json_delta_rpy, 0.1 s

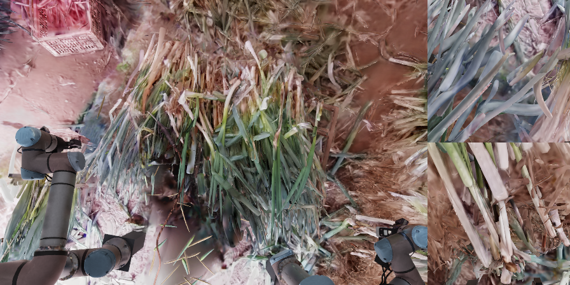R 350 -814 616, -5 -20 -98, -91 42 -4, 47. L 471 710 641, -1 0 -100, -42 91 0, 87. Camera 405 5 1937, 16 3 -99, 17 -99 0

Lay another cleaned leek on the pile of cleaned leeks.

{"right": {"position": {"x": 10.6, "y": 27.4, "z": -0.5}, "rotation": {"roll": 0.0, "pitch": -0.8, "yaw": -1.8}, "grip": 0.53}}
